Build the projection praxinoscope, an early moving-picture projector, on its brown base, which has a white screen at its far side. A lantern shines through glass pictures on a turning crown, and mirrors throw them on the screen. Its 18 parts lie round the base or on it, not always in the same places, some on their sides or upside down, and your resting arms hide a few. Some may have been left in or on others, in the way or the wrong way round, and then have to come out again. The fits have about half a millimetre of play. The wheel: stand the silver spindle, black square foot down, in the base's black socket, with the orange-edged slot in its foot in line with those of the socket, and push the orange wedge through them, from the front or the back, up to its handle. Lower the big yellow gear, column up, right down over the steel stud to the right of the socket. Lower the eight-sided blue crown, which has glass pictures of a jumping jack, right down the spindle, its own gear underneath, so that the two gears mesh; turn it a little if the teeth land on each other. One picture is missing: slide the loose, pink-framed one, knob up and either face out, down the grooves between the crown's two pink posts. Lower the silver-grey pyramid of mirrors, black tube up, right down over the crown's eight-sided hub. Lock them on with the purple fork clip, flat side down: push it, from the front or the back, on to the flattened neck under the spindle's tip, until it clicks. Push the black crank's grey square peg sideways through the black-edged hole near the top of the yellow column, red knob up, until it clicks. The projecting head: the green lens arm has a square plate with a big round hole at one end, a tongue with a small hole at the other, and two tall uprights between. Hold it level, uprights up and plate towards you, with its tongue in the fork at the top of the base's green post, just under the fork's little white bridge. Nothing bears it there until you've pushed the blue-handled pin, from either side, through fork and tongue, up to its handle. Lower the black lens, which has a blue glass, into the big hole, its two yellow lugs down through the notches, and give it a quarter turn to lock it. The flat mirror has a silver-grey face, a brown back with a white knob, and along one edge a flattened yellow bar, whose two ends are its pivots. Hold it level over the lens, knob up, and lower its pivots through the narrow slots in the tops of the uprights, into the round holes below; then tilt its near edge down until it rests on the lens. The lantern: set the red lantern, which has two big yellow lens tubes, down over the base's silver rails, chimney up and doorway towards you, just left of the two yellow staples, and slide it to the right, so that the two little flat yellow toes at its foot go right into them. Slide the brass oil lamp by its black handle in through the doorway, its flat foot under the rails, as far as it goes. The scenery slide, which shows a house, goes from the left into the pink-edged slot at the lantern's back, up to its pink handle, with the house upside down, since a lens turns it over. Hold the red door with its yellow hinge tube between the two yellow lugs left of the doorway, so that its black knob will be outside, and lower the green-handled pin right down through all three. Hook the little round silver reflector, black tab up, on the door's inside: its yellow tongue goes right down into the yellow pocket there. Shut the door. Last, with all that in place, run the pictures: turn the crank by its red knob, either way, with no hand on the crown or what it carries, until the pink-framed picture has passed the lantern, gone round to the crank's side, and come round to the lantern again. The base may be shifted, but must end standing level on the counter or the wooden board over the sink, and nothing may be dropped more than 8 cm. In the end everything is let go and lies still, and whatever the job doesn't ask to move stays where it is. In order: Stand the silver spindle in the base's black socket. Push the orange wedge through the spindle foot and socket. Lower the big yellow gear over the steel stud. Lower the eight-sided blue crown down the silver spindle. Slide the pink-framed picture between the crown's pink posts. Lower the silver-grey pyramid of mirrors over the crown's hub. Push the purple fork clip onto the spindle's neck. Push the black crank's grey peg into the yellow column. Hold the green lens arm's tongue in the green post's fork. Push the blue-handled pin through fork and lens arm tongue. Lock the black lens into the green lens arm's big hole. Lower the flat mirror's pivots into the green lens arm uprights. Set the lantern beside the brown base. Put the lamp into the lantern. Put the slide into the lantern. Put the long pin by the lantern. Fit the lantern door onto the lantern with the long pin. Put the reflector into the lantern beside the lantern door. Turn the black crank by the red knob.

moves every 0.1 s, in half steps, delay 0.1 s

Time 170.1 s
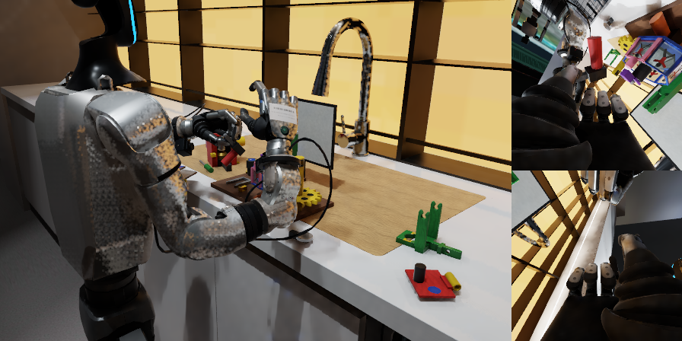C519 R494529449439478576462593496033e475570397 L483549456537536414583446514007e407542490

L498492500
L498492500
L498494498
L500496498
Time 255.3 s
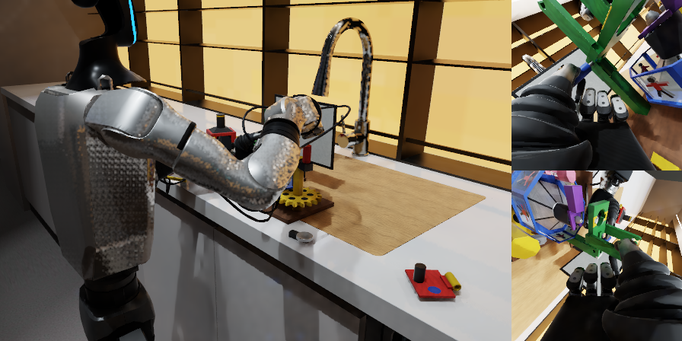C519 R511546475441532574422501437017e499547393 L507557494571432483564554554013e426571465

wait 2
R500496502502500496490
R502496502
R502496502
R500496502
hold
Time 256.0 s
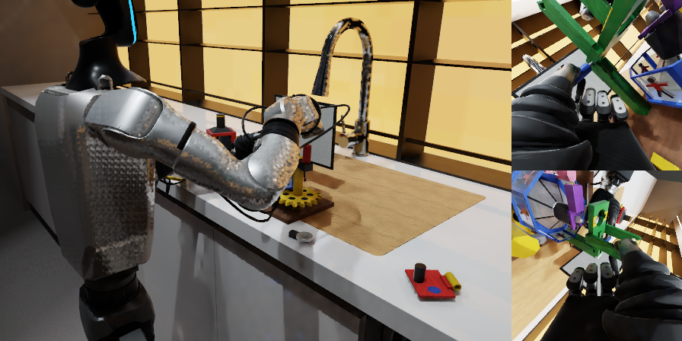C519 R511546475441533574422502437017e499547393 L507557494571432483565554554013e426571465

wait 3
L500500498498502500490
L502502498496502500490
L502502496
L502502496
L504500496
L504500496
L504502494
L504500496
L504500494
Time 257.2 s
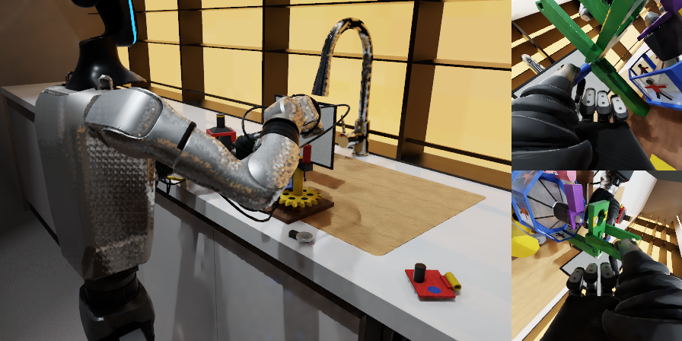C519 R511546475441533574422502437017e499547393 L507557494571432484565554554013e426571465

L504500494
L506500494
L506500492
L508500492
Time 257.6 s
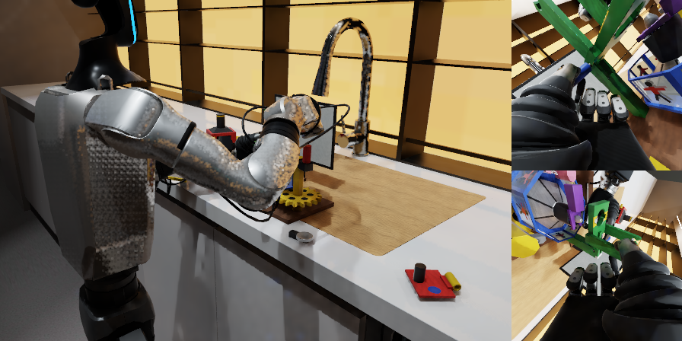C519 R511546475441533574422502437017e499547393 L507557494571431484565555553013e426571464

L510500490
L508500492
L504500496
L502500496
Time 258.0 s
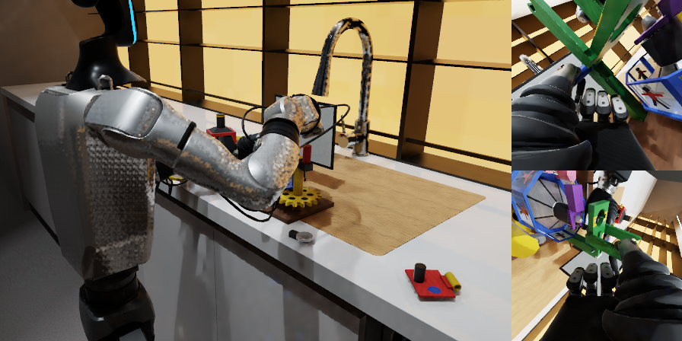C519 R511546475441533574422502437017e499547393 L508557493571431485565555553013e427571464

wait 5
L502500498500500500518
L500502498500500500518
L498500502500500500510
L492498512
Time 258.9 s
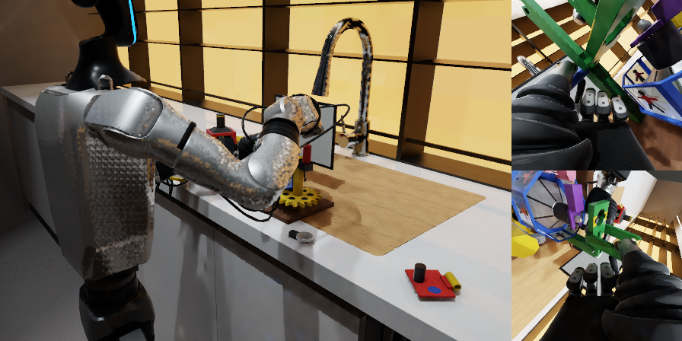C519 R511546475441533574422502437017e499547393 L509557491571431484565555552022e427571463

L485498521
L483498523
L485498519
L487498516
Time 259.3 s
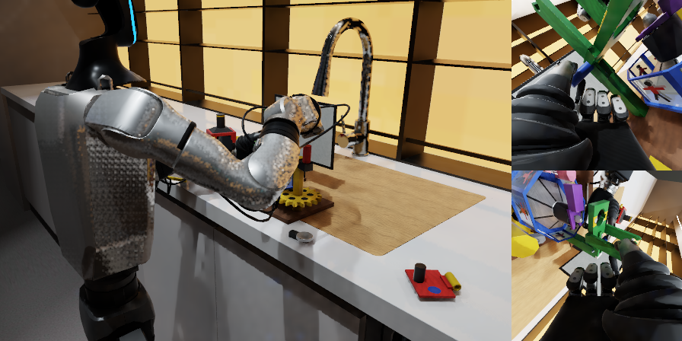C519 R511546475441533574422502437017e499547393 L507557494571432483565555553023e426571465

L487498516
L487498518
L487498518
L485498519
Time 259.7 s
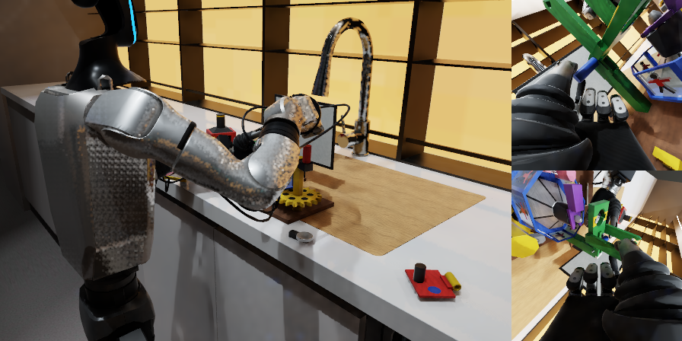C519 R511546475441533574422502437017e499547393 L506557496571432483565555553023e425571466

L489500516
L492500510
L494500508
L494500506
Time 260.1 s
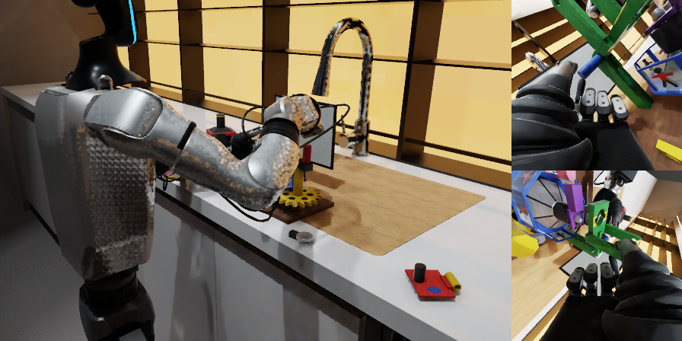C519 R511546476441533574422502437017e499547393 L504557497571432483565555553023e425570466

L494500506
L496500506
L496500504
hold
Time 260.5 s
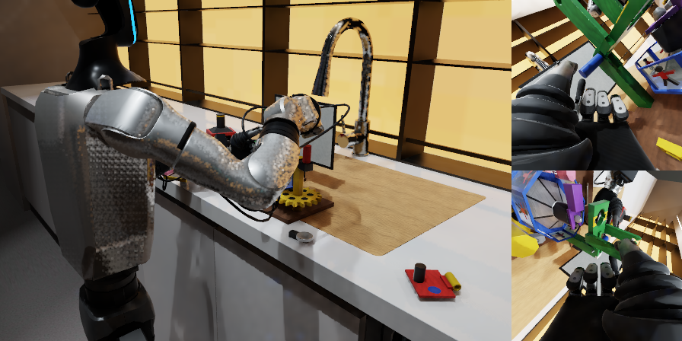C519 R511546476441533574422502437017e499547393 L504557498571432484565555553023e424570467

hold
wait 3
R500498500500500498516
R500496502500500498516
R504496498500500498511
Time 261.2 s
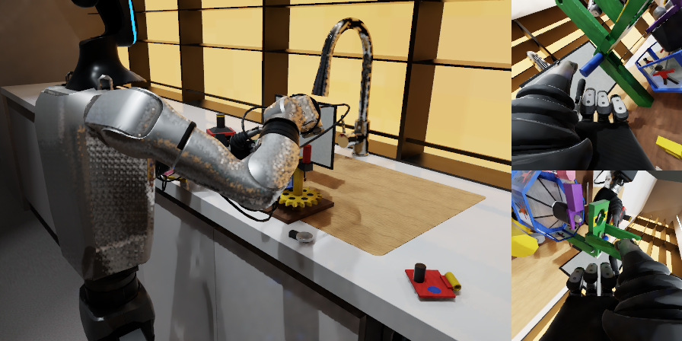C519 R511545476442533575422504438020e499547393 L504557498571431484565555553023e424570467

R504508490
R511510482494500504500
R515510477494500504500
R511512480494500504500
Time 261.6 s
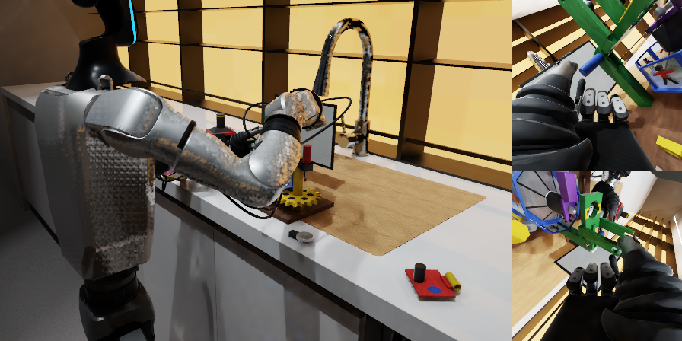C519 R512542475443533575422508438025e499546393 L504557498571431484565555553023e424571467

R509514482492498506500
R509514480492498506500
R511514480492500508500
R509512480494500508500
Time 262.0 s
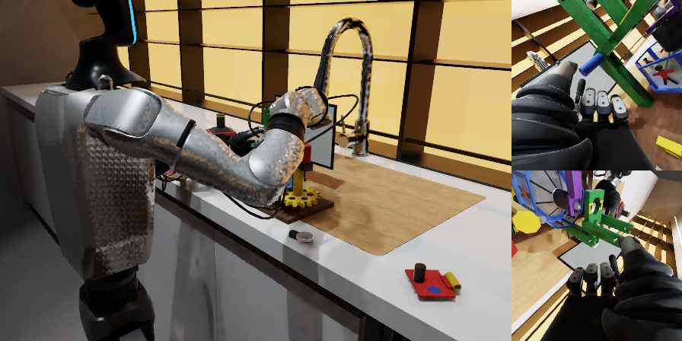C519 R515541473443533575422509438025e500545392 L504557498571431484565555553023e424571467

R507514482494500508500
R505516484494498508500
R502518488492498508500
R502520490492498508500
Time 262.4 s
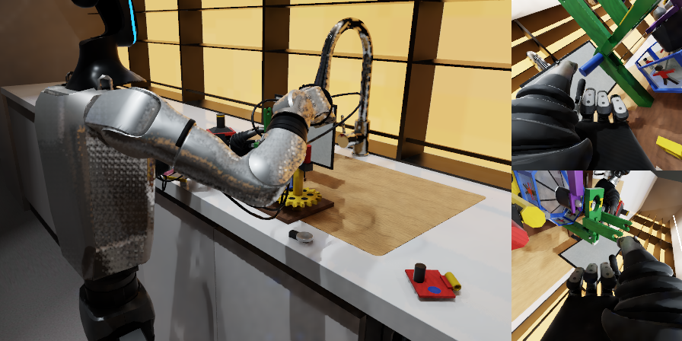C519 R516540471443533576422509438025e500545390 L504557498571431484565555553023e424571467

R500520492492500506500
R500520492492500506500
R500520492492500506500
R500520492492500506500
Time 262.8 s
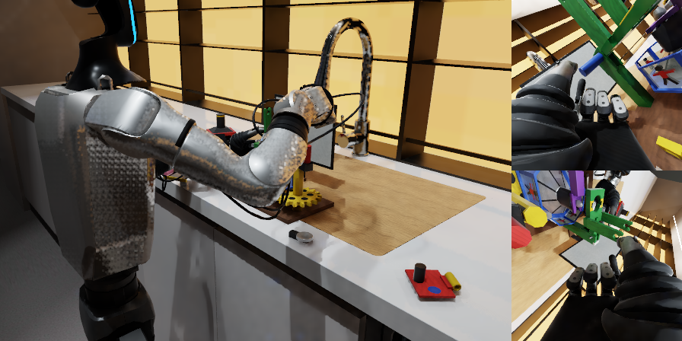C519 R516540471443533576422508438025e500545390 L504557498571431484565555553023e424571467

R496516494494498506500
R498512496
R498508498
R500504500
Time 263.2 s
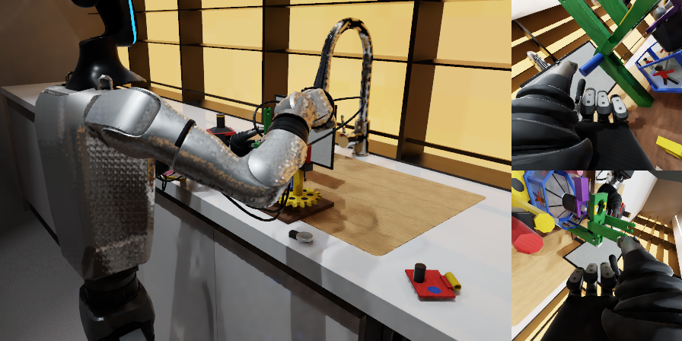C519 R516542470442533574422505437025e500545390 L504557498571431484565555553023e424571467

hold
hold
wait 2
L488494514514504506511
L477488527528508511511
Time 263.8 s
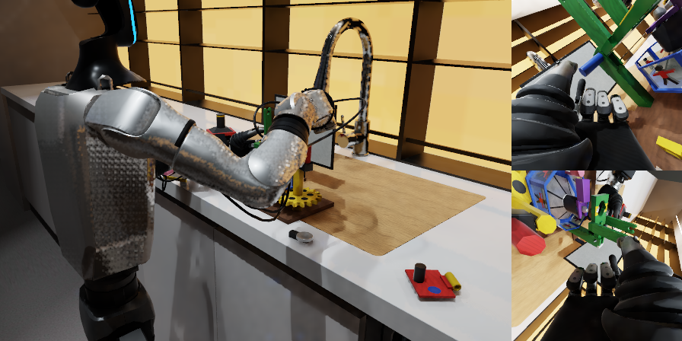C519 R516542470442534574422504437025e500545390 L503557498571432483565554553025e424570467

L473490531537510517506
L477492527539512517500
L479498523539512519500
L481506523539510519500
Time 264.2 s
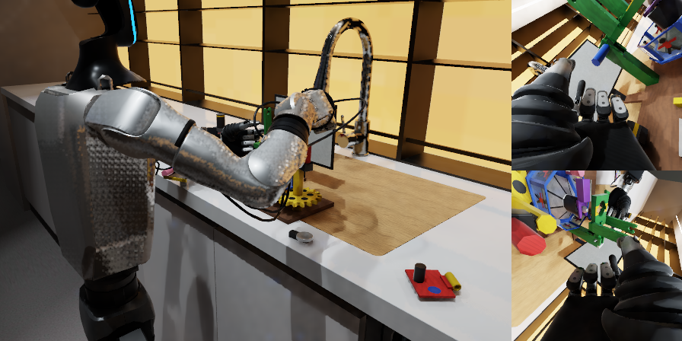C519 R516542470442534574422504437025e500545390 L498554504575446463564546561031e419566475

L483510521539510519500
L485510521539510519500
L487510520541508519500
L487512518541508517500
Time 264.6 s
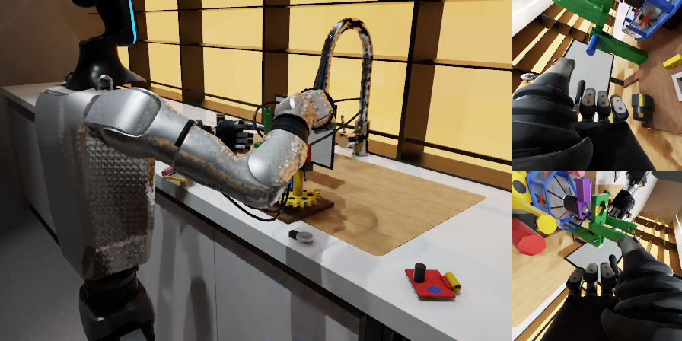C519 R516542470442534574422504437025e500545390 L496556507577463448564540566031e416562480

L489512518541508517500
L489510518541508517500
L489508516541508517500
L490510514543508517500
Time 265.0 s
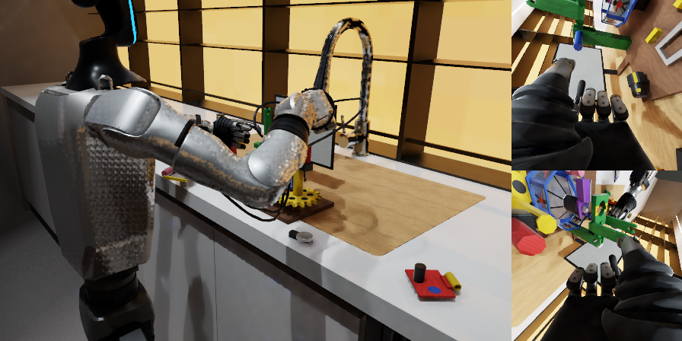C519 R516542470442534574422504437025e500545390 L494558509576485436565530570031e415558483

L490508514543508517500
L492508514543508519500
L492506514543506517500
L492506514543506517500
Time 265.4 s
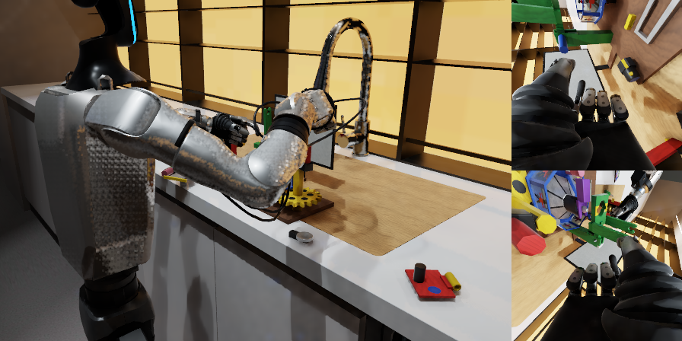C519 R516542470442534574422504437025e500545390 L493560509570513430568518571031e415554486

L493506516543508517500
L495504516543508517500
L495506518541506517500
L495508518541506517500
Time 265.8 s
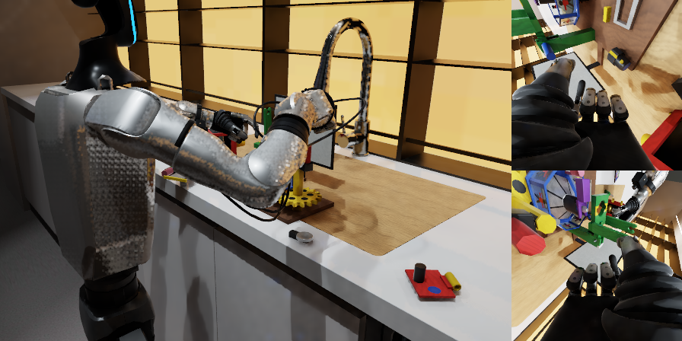C519 R516542470442534574422504437025e500545390 L492561510564534431571509570031e415552487

L495508518543506517500
L495510520543508517500
L495514522543508517500
L495518522543508517500
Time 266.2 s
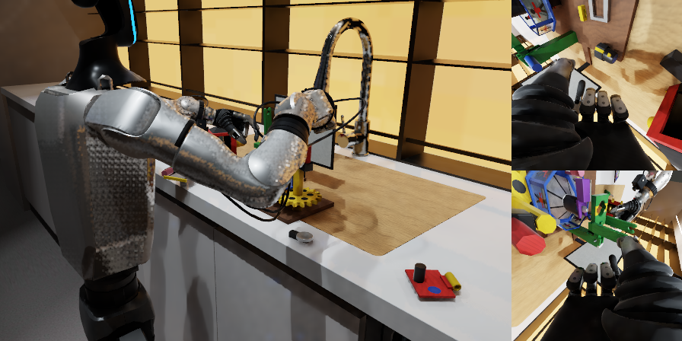C519 R516542470442534574422504437026e500545390 L492564510555556438575500566031e415549488

L493526526543506517500
L495526526538504513500
L497518524528502507500
L499512522522500505500
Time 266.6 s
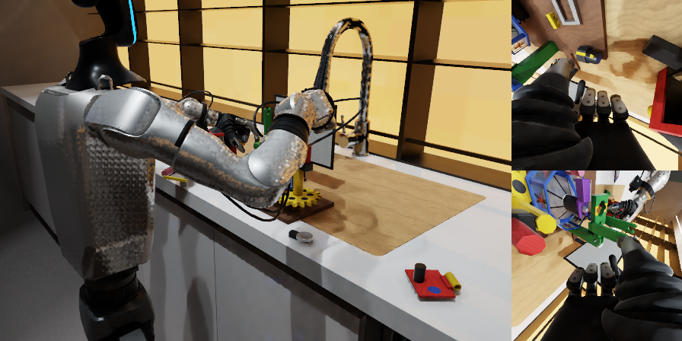C519 R516542470442534574422504437026e500545390 L491569512544574449580494560031e416548489

L501508520518500503500
L501508520516500501500
L501506518514500502500
L501506518512498502500
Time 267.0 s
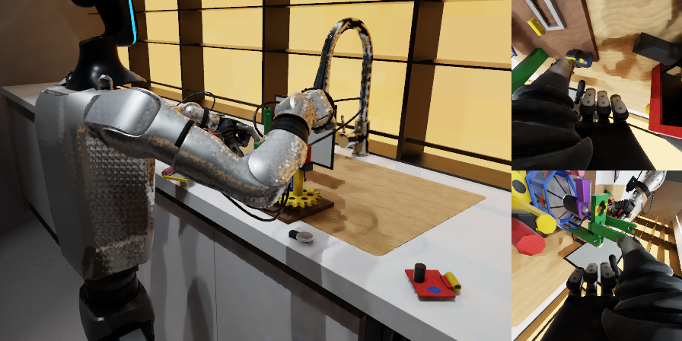C519 R516542470442534574422504437026e500545390 L491573513540580456582491557032e417548489

L501504518512498502500
L501504518512498500500
L503498516508498498500
L502492514506498498500
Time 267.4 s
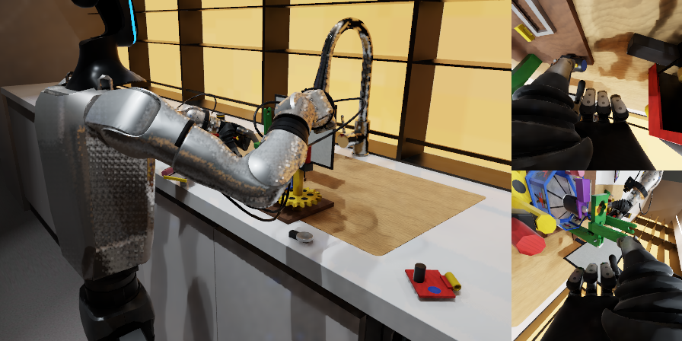C519 R516542470442534574422504437026e500545390 L491576514537584460583490556032e418548489

L500488512
L500488512
L500488512
L500490514502494496500
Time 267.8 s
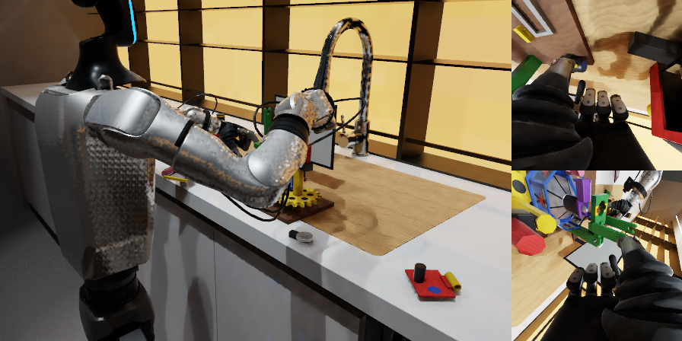C519 R516542470442534574422504437026e500545390 L491576514537584461583489555032e418548489

L500490514
L500492510
L500496504
hold
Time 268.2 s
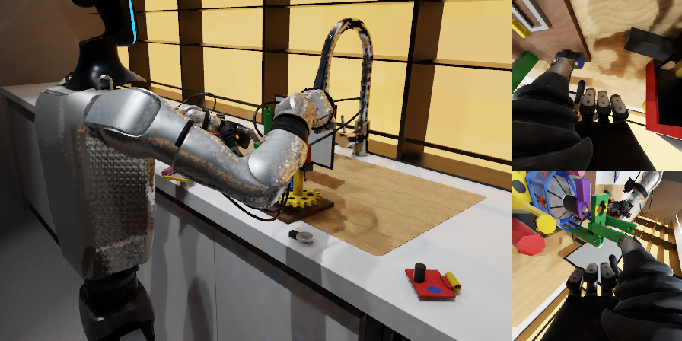C519 R516542470442534574422504437026e500545390 L491575515539584462582488556032e418548489

hold
hold
hold
L506510496500502502500
L512520492
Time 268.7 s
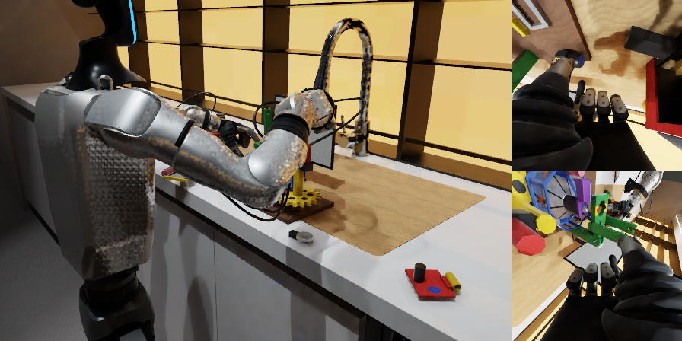C519 R516542470442534574422504437026e500545390 L491575515539584462582488557032e418548489

L510522492502502502500
L508522490
L508522490
L506522490
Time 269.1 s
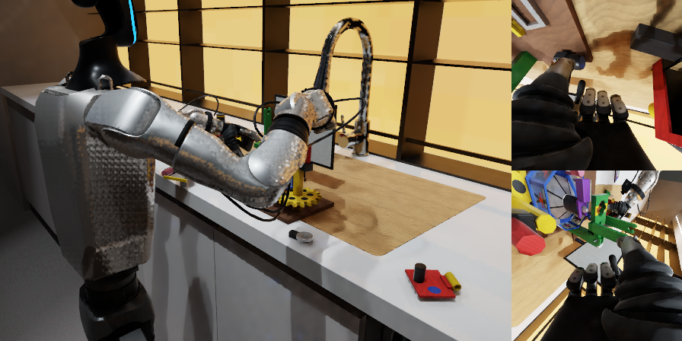C519 R516542470442534574422504437026e500545390 L493577514539584463582486556032e420549488

L504522492
L504522490
L504520490
L504520492
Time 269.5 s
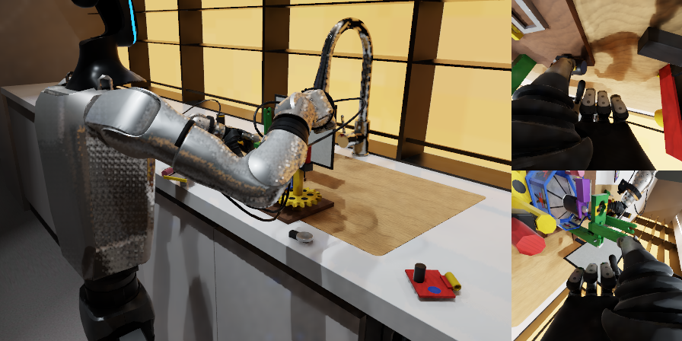C519 R516542470442534574422504437026e500545390 L494579513539584463582486556032e421550487

L504520492
L502518492
L502514494
L500512494
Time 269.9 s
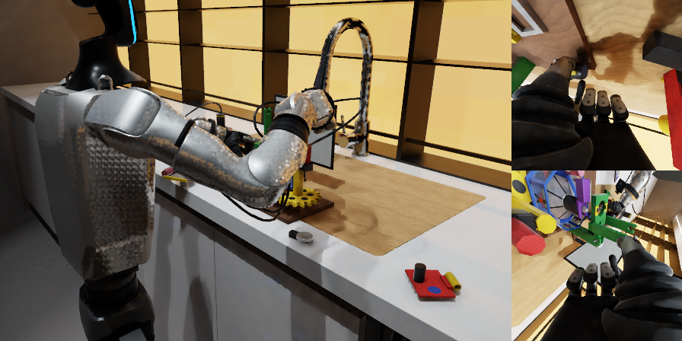C519 R516542470442534574422504437026e500545390 L495581512539584463582486556032e422551487

L500510494
L500508494498502502466
L500508494498502502466
L500506496498502502482
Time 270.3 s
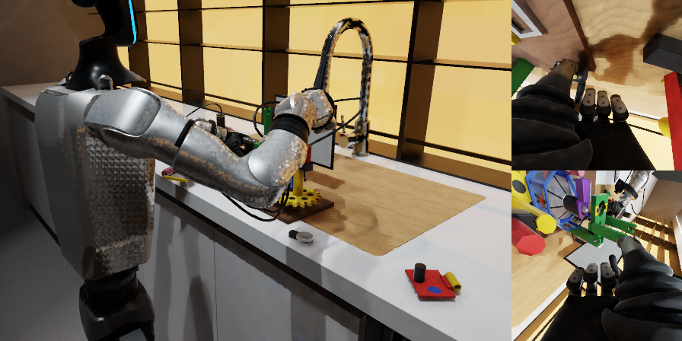C519 R516542470442534574422504437026e500545390 L495581512539584463582487556022e422551487

L500506496500502502482
L500506496500500502482
L500504496
L500504496
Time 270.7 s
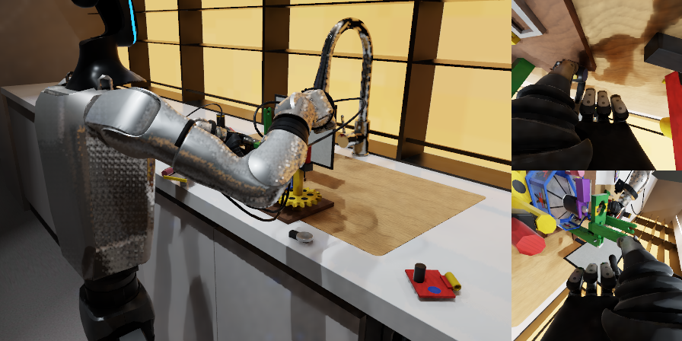C519 R516542470442534574422504437026e500545390 L495581512539584463582487556022e422551487

L498504498
L498504498
L498504498
L498504498
L498504500
L498504500
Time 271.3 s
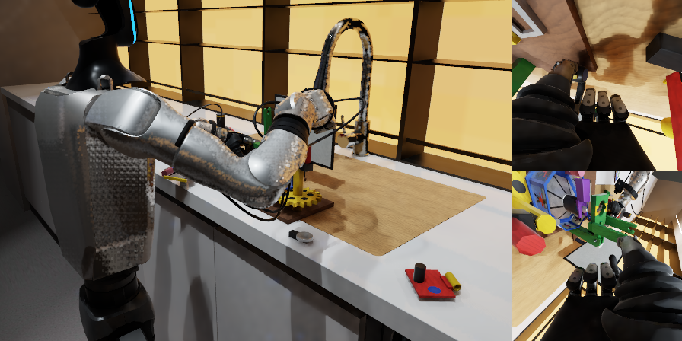C519 R516542470442534574422504437026e500545390 L495581512539585463582487556022e422551487

L500502500500500500515
L500500500500500500515
L502504498500500500511
L508494502
L510490504
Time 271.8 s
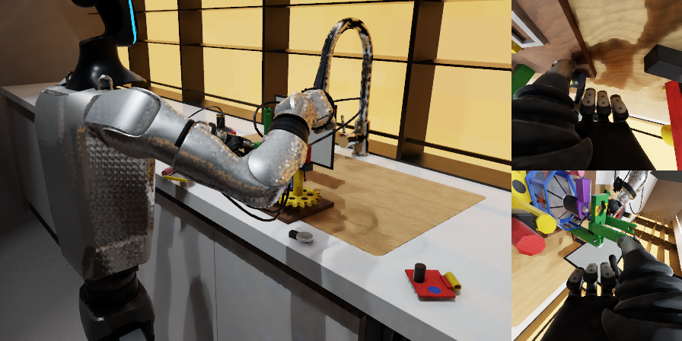C519 R516542470442534574422504437026e500545390 L495584511537585462582489555028e422551486

L508492504
L508492502502500496470
L508490502502500496470
L506488504502498496484
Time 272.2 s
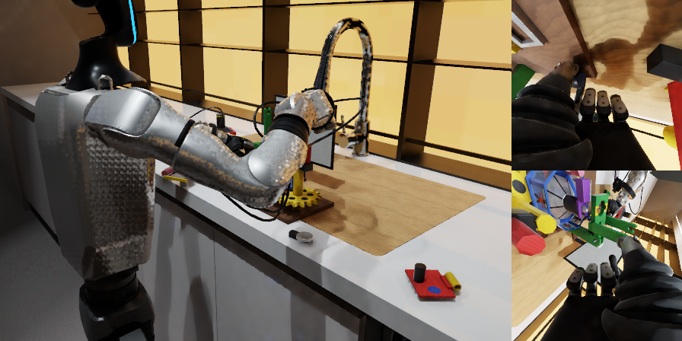C519 R516542470442534574422504437026e500545390 L495584511537585462583489555020e422551486

L506488504502498496484
L506488504502498496484
L504490504
L504490504
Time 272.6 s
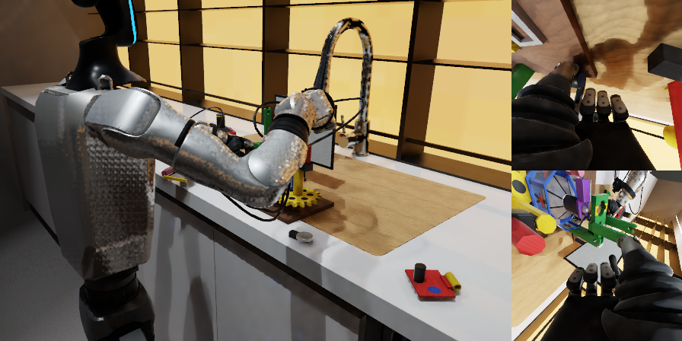C519 R516542470442534574422504437026e500545390 L495584511537585463582488556020e422551486

L504492502
L502494502
L500496502
hold
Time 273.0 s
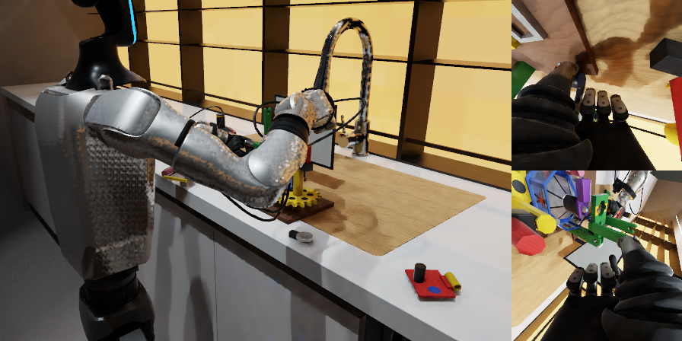C519 R516542470442534574422504437026e500545390 L496583511538585463582487556020e423551486

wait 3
L498486502496516500490
L496470504494532498490
L492482502494528500490
L486506492492514502490
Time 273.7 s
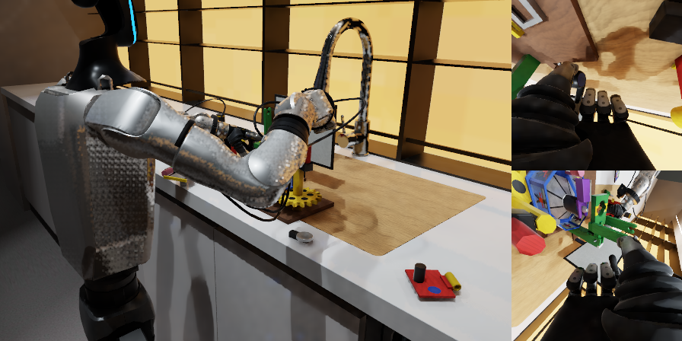C519 R516542470442534574422504437026e500545390 L497578513536584460587485547020e426547487

L490516492496504504490
L498508492
L500504496
L500502496
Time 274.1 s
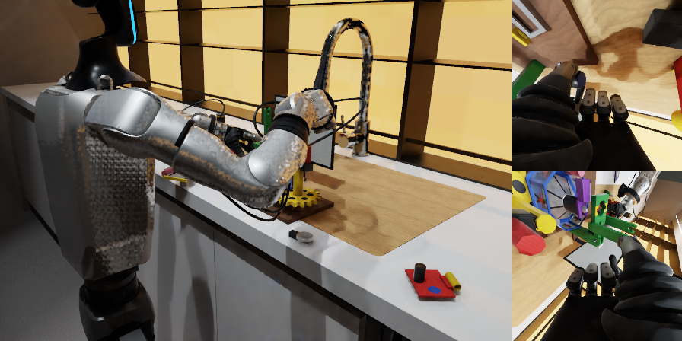C519 R516542470442534574422504437026e500545390 L495579513534584457589487544020e428546487

L500504498
hold
hold
hold
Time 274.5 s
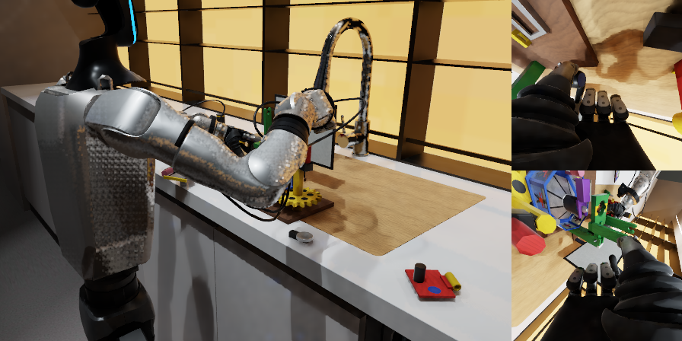C519 R516542470442534574422504437026e500544389 L495579512533584457589488544020e428546487

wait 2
R498492492499496484511
R495482484499492468511
R489480482496488456507
R483482485496486456500
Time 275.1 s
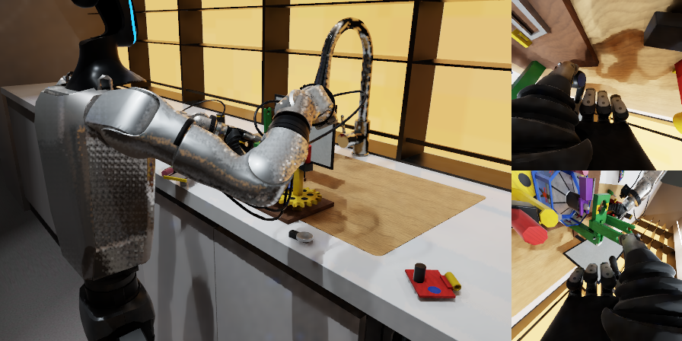C519 R516540468445542572426515435035e500543388 L495579512533584456589488544020e428546487

R480486491496486456500
R478486493498488456500
R476488495498488454500
R476488497498488454500
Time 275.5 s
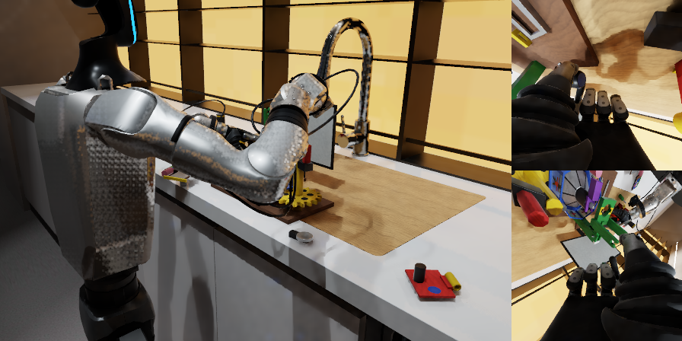C519 R513537467451555568436530429035e501540385 L495579512533584456589488544020e428546487

R476492499496488454500
R474492501496488456500
R472494503496490456500 L493482484492502496490
R472494505498490456500 L487466470484504491490
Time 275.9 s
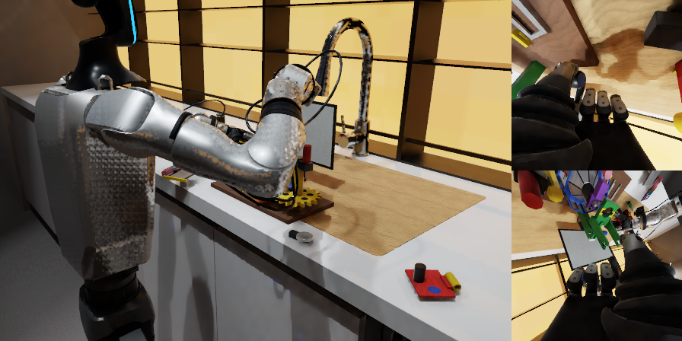C519 R508535467462568563452543424035e501538384 L495579512533583456589488544020e427546487

R472496505498490456500 L484444455473508483490
R472496505498490456500 L486432446467510479490
R482498503499494470500 L493450464477506485490
R484500505499494470500 L493454468477506483490
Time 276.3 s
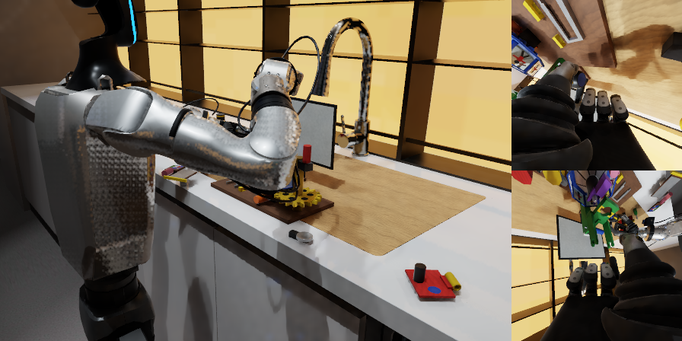C519 R503534467475576560470553420035e502535384 L492572505537573443590487542020e419549488

R480498505499492466500 L489454470471506483490
R474496507499490458500 L485452467465508479490
R472498507498490456500 L487450468463508477490
R472500507496492456500 L487456472465508477490
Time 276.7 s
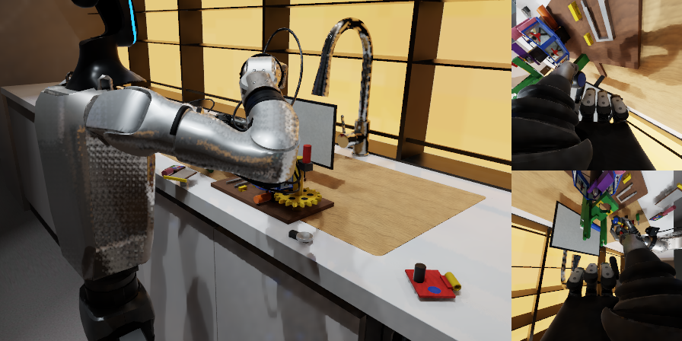C519 R498533469488580558487557419035e502533385 L490565499541558429590485541020e415551488

R474502507496492456500 L489458474465510477490
R476500507496492456500 L491462474465510477490
R476502509498492456500 L491464478463510477490
R474502509499490458500 L489468480463510477490
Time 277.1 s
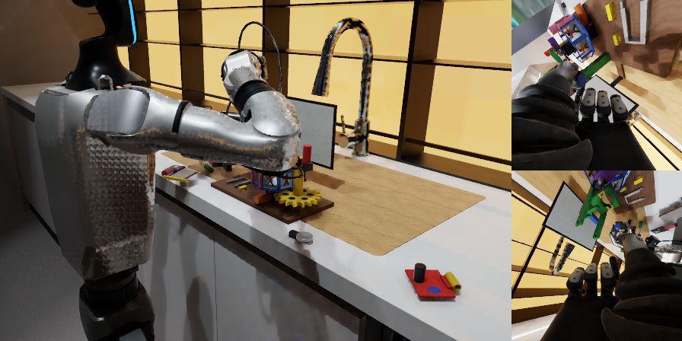C519 R492532470506582557509556418035e503530387 L489558495543535417590482539020e414554486

R474502509499490458500 L489468480463508477490
R474502507497492458500 L489470478465508479490
R474502509496492456500 L489468474465510479490
R476504509496492456500 L491464470465510477490
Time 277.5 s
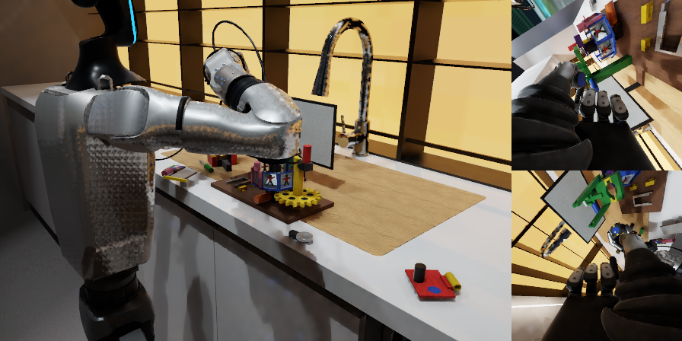C519 R485531472525578557532549419035e503527392 L488553490541507409590479538020e415558483

R476504509499492458500 L491464470465510479490
R478506507499492460500 L491462468467510479490
R482506507499492464500 L491464472469508483490
R488504506499494472500 L491470476476506487490
